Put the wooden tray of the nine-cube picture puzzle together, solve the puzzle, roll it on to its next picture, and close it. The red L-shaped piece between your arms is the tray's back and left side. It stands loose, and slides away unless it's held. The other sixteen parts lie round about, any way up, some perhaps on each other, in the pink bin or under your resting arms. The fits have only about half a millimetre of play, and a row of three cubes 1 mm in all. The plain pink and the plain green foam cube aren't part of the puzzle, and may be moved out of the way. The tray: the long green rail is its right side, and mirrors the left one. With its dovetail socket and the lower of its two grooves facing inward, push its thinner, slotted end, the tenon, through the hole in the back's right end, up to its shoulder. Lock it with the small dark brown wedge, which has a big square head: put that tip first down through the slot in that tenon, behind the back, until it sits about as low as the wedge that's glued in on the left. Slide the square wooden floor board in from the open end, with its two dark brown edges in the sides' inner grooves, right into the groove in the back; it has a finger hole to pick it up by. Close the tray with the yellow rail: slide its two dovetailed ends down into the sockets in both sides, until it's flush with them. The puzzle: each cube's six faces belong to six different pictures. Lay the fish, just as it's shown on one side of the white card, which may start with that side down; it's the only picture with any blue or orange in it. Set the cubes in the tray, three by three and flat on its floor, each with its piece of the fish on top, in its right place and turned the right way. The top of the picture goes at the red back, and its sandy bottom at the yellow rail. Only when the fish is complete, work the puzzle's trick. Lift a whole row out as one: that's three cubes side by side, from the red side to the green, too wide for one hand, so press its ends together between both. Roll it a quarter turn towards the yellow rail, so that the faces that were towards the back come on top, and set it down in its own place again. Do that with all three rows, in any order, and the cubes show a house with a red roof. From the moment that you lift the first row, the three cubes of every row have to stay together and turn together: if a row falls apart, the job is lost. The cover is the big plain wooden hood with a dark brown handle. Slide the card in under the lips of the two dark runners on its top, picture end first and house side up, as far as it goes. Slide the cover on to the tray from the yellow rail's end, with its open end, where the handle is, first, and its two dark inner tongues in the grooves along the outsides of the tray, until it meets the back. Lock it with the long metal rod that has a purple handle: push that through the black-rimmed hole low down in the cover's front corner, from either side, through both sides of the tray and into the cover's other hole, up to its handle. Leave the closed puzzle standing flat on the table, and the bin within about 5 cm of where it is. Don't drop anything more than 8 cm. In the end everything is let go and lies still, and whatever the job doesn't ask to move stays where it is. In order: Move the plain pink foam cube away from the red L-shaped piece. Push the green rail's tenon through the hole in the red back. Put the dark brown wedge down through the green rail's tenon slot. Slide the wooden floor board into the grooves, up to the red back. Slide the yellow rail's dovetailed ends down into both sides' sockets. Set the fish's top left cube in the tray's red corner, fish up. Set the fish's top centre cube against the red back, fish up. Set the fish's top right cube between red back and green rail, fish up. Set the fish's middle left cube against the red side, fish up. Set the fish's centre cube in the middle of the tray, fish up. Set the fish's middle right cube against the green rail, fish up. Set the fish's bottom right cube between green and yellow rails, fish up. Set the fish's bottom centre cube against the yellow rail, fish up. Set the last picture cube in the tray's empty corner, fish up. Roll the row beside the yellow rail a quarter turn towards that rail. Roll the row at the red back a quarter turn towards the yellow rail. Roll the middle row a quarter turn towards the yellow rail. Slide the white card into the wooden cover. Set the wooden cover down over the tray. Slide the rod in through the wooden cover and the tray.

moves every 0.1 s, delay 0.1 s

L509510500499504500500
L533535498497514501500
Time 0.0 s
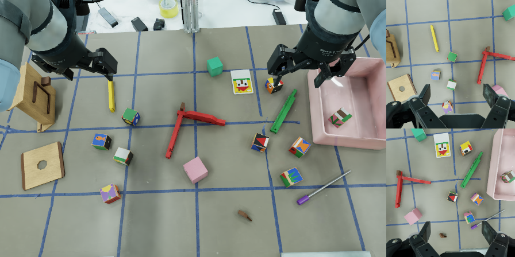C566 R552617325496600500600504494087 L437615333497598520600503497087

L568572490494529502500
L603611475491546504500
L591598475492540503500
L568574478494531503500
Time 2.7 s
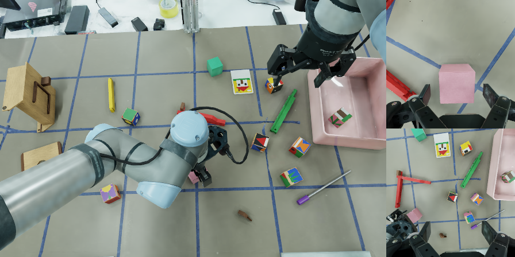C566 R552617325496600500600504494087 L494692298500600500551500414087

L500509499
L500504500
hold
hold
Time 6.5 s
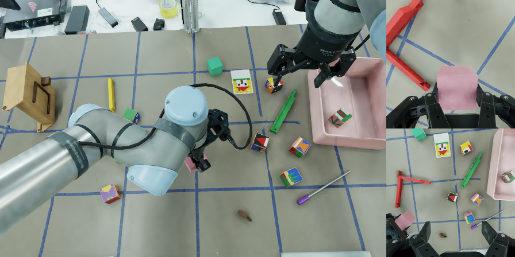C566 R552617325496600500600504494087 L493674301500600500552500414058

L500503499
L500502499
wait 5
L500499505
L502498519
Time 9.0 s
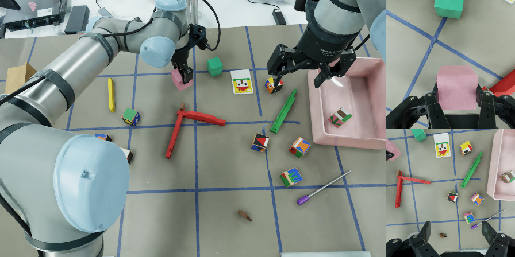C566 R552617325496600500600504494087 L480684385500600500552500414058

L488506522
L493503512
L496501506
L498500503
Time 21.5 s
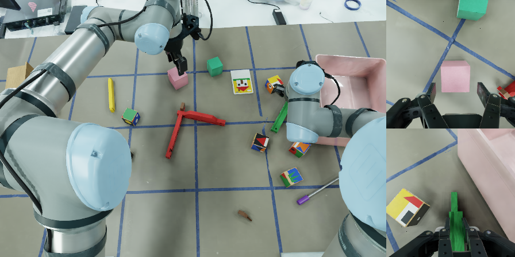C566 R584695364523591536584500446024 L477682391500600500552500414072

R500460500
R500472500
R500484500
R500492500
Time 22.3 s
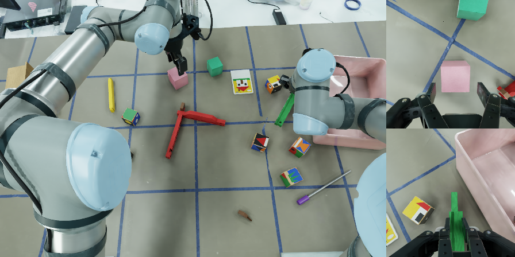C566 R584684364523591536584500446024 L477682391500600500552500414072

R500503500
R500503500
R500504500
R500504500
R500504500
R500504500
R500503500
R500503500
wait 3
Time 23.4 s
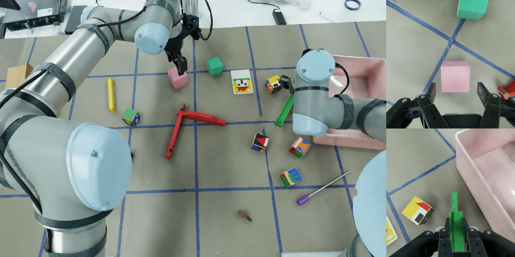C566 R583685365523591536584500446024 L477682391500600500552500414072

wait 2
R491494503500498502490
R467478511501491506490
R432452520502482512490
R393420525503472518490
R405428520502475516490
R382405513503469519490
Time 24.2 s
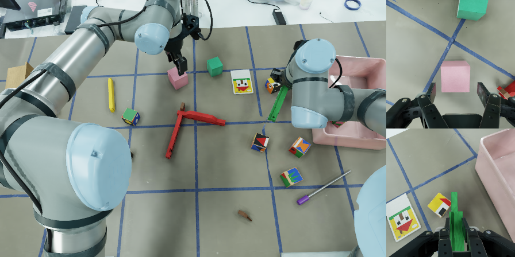C566 R564671370505592539592512462024 L477681391500600500552500414072

R411426506502477514490
R392405497503472517490
R418426494503479513490
R404409485503475516490
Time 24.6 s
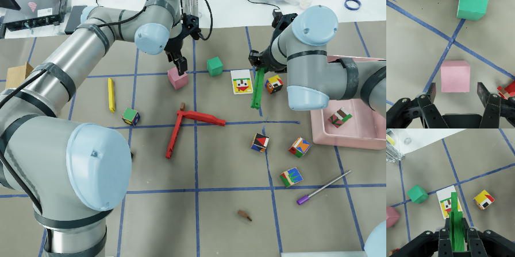C566 R540652371484590540595524483024 L477681391500600500552500414072

R405405477504475516490
R425423480503480513490
R438435480503483511490
R461458486502489507490
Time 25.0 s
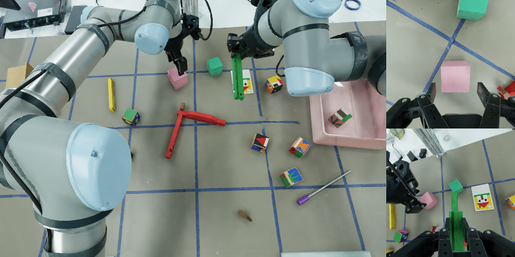C566 R521633367467586538593536500024 L477681391500600500552500414072

R476474490501493504490
R487485494501496502490
R494491497
R497494498
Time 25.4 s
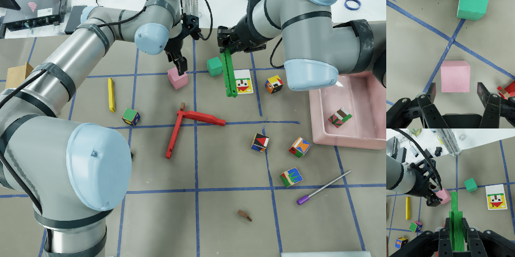C566 R517629365463585537592538504024 L477681391500600500552500414072

R498496499
R499497499
R499497499
R499498499
R499498499
R499498499
R499498499
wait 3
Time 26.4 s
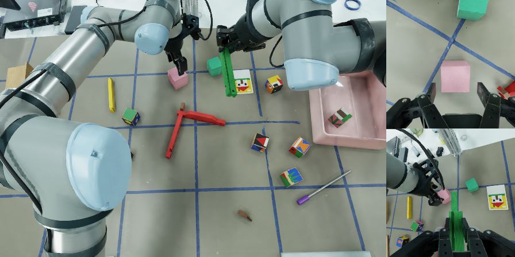C566 R516628365463585537592538505024 L477681391500600500552500414072

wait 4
L500498500500500500462
L500496500500500500462
L500496500500500500462
L500496500
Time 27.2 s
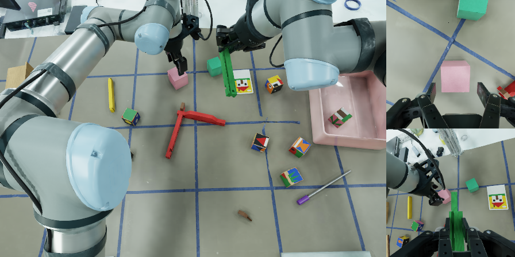C566 R516628365463585537592538505024 L477681391500600499552500414059

L500497500500500500475
L500498500500500500492
hold
hold
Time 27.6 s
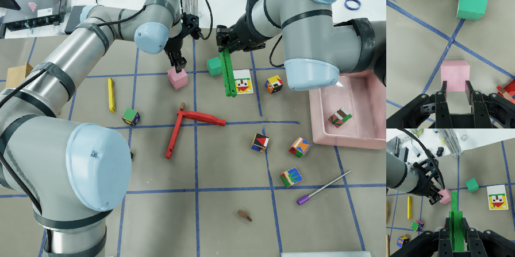C566 R516628365463585537592538505024 L477681391500600499552500414034

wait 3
L502496498501498499500
L506486490501494495500
L512472478502487489500
L518456462502480481500
L524440446501473475500
L528428431500468469500
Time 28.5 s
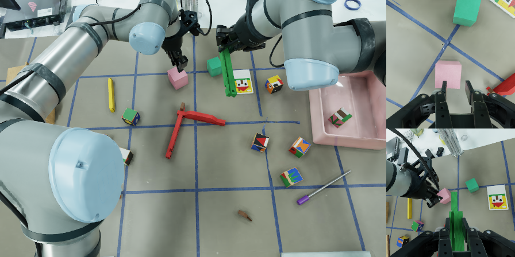C566 R516628365463585537592538505024 L481670383513599502563493423034

L532421417498465465500
L532419407496465463500
L531422402494467463500
L528430404493471465500
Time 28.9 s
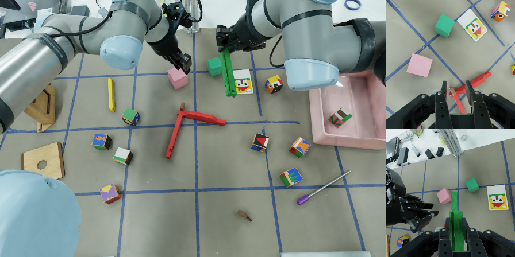C566 R516628365463585537592538505024 L488653365537592508577474441034

L523442415493477470500
L517458433494483477500
L511473455496490485500
L506486473497494491500
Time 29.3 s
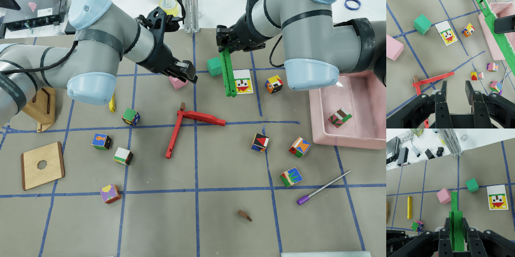C566 R516628365463585537592538505024 L493640346556582512577453458034

L503494486498497495500
L501498494
L500500497
hold
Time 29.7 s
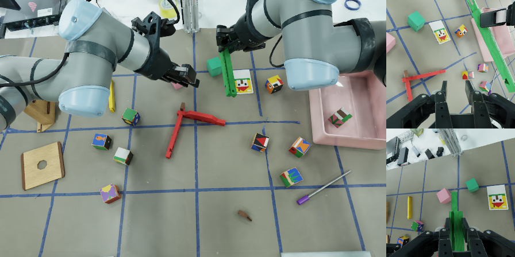C566 R516628365463585537592538505024 L494638343559580512576449460034

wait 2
L500501501
L502501504500497499500
L504501508501493497500
L508501512501489495500
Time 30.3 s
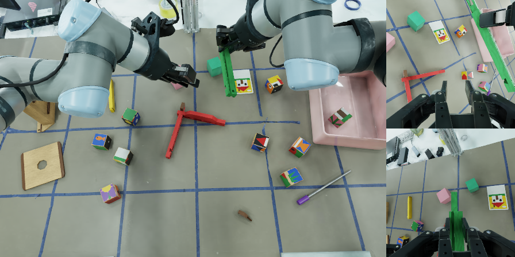C566 R516628365463585537592538505024 L494637343560579513577449461034

L511501516501484492500
L515499518501481490500
L517496519501478487500
L519493518501476484500
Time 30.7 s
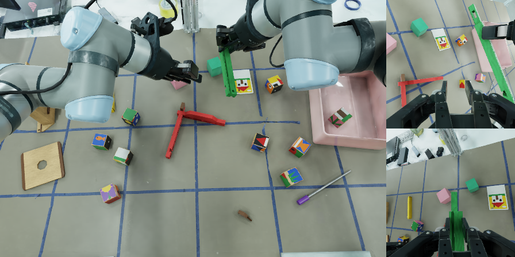C566 R516628365463585537592538505024 L497637347562575522578444471034

L520490515501475481500
L520488511500475478500
L520485506499476475500
L519483501499478474500
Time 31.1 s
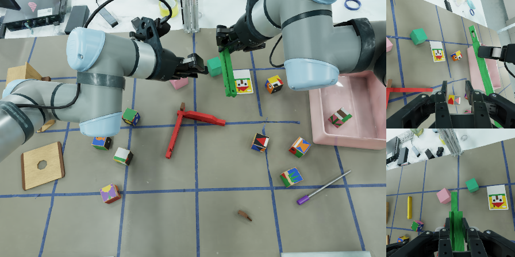C566 R516628365463585537592538505024 L502634351567564537572432487034

L518481495498480473500
L517480491498482473500
L515480487497485474500
L513482484497488476500
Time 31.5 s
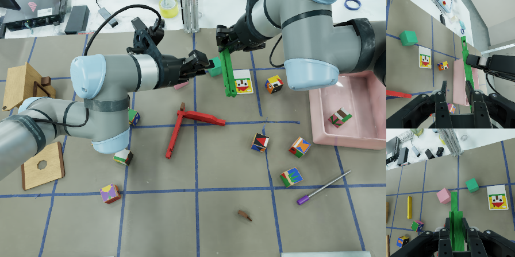C566 R516628365463585537592538505024 L506629350573547549554416500034

L511484484497490479500
L509487485497493483500
L506491488498495487500
L504495492499497492500
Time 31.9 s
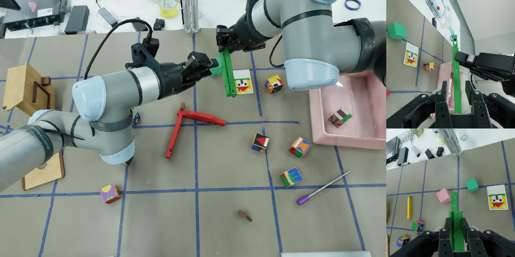C566 R516628365463585537592538505024 L508625346576537553541409505034

L502498495499499495500
L502500497
L501501498
hold
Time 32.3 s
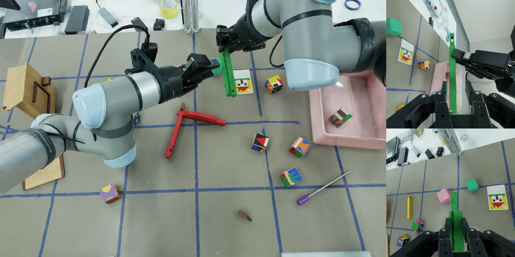C566 R516628365463585537592538505024 L509624345577534553538407506034

hold
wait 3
L508506507
L524515519501500500500
L532519524
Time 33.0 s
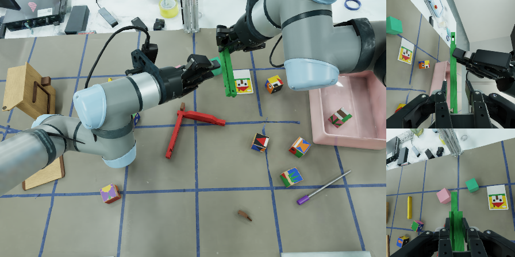C566 R516628365463585537592538505024 L510626346577535553537407506034

L529515522
L521511515
L513505509
L507502504
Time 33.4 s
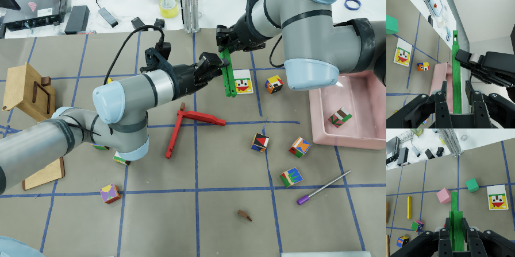C566 R516628365463585537592538505024 L516629350577534553537407505034

L504500502
L502499501
hold
hold
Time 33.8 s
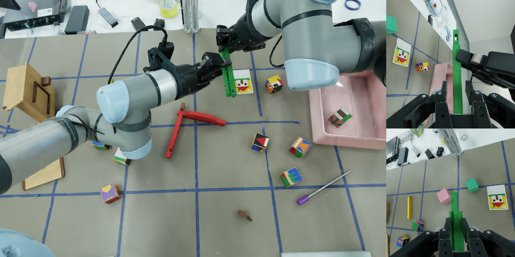C566 R516628365463585537592538505024 L517629351577534554537407505034

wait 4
L500500500500500500466
L500500500500500500466
L500500500500500500466
hold
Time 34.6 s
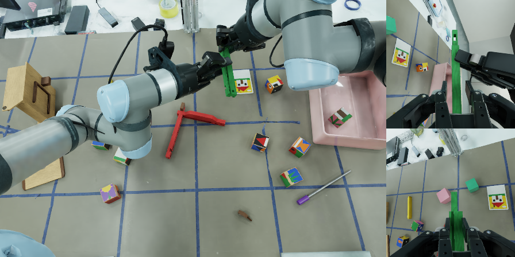C566 R516628365463585537592538505024 L517629351577534554537407505022

L500500500500500500479
L500500500500500500486
L500500500500500500486
L500500500500500500486
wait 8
R500500500500500500514
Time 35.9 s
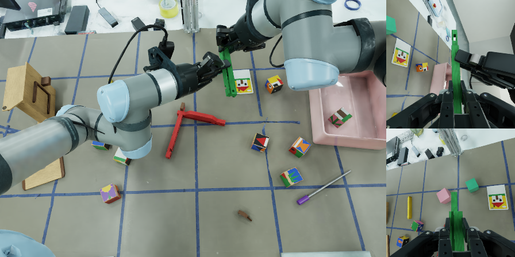C566 R516628365463585537592538505024 L517629351577534554537407505014

R500500500500500500514
R500500500500500500514
R500500500500500500514
R500500500500500500511
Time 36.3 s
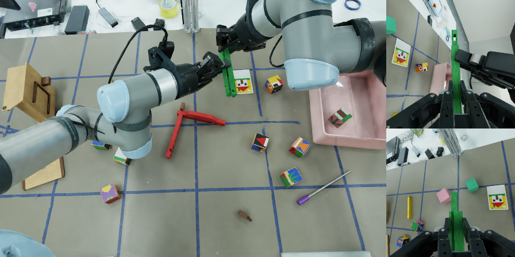C566 R516628365463585537592538505038 L517629351577534554537407505014

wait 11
R506487495
R517462484
R522449478
R519454481
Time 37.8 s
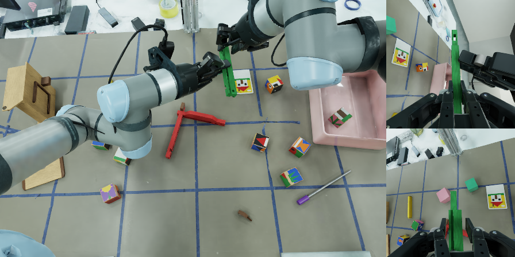C566 R519622362463585537592538505038 L517629351577534554537407505014

R514467486
R508480492
R504489496
R502494498
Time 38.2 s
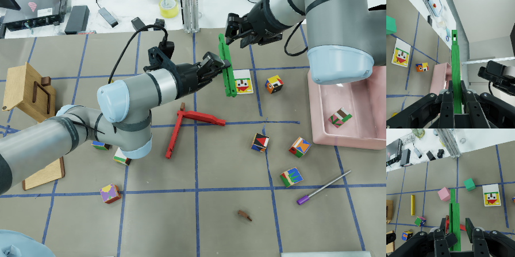C566 R522616359463585537592538505038 L517629351577534554537407505014

R501496499
R500498500
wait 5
L501505499500500502490
L504518495501499507490
L508538489501499515490
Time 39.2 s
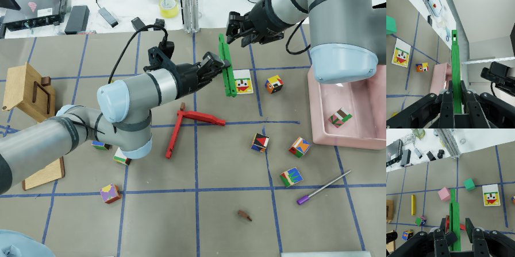C566 R522615359463585537592538505038 L517630351577534554538408505014

L511562479502499525490
L512584467502501536490
L508602453503504546490
L501613439503509554490
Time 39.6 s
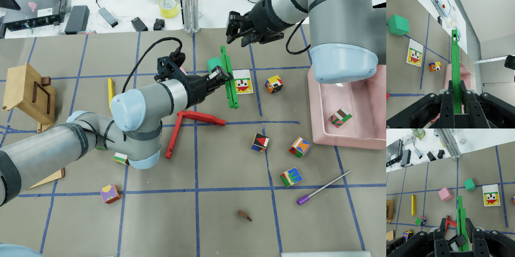C566 R522615359463585537592538505038 L520645346567549555557418503014

L497590448503508544490
L489590440503512548490
L480585434503515551490
L472583428503519554490
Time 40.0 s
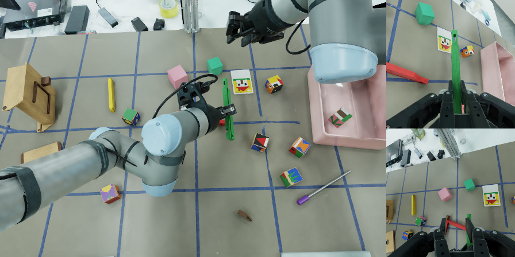C566 R522615359463585537592538505038 L518671330543574552588453494014

L467575428502521554490
L466562435502520548490
L471544450501517537490
L480528467501511525490
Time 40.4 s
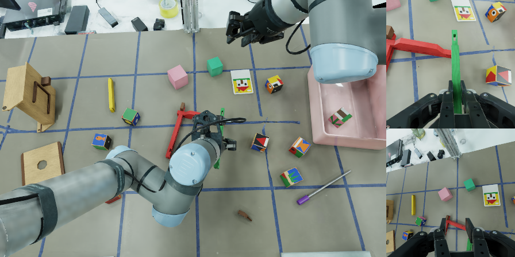C566 R522615359463585537592538505038 L512685316521585549597488480014

L487516480500507515490
L493509489500504508490
L496505494500502504490
L498503497
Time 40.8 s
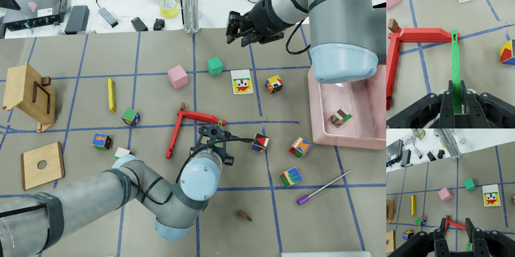C566 R522615359463585537592538505038 L509689312513587548597500474014

L499502498
L499502498
L499502499
L499502499
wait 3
R499505500499499498500
R495521501496494492500
R489545502493485484500
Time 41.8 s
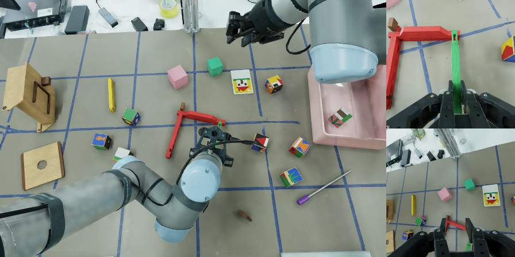C566 R522617359464586536593536506038 L508689311513587548596500474014

R482572501488475474500
R476596497484463466500
R471615491479452458500
R468626483476442454500
